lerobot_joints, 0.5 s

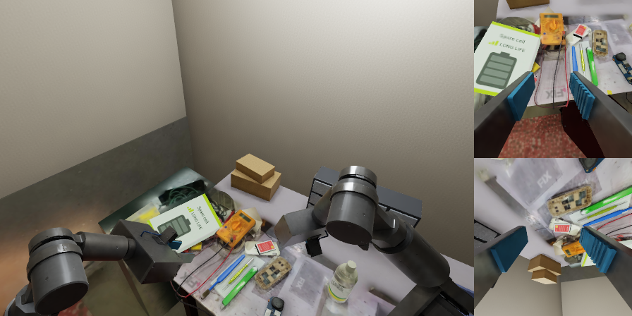R joints 156 -97 41 90 38 -117 47, 414 -149 147, 33 10 -94, -30 95 0, 67. L joints -106 -92 137 -131 -6 103 -10, 399 136 126, 47 -44 -76, -68 -73 0, 45. Torso joints 83. Base. Camera 55 1 643, 83 0 -56, 0 -100 0
{"right_j1.pos": 155.8, "right_j2.pos": -96.8, "right_j3.pos": 41.1, "right_j4.pos": 89.6, "right_j5.pos": 38.4, "right_j6.pos": -116.8, "right_j7.pos": 47.5, "right_grip.pos": 91, "left_j1.pos": -106.1, "left_j2.pos": -92.2, "left_j3.pos": 137.1, "left_j4.pos": -131.0, "left_j5.pos": -5.8, "left_j6.pos": 103.2, "left_j7.pos": -10.2, "left_grip.pos": 60, "t1.pos": 83.0, "forward.pos": 0.0, "left.pos": 0.0, "turn_left.pos": 0.0}

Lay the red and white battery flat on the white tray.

{"done": true}
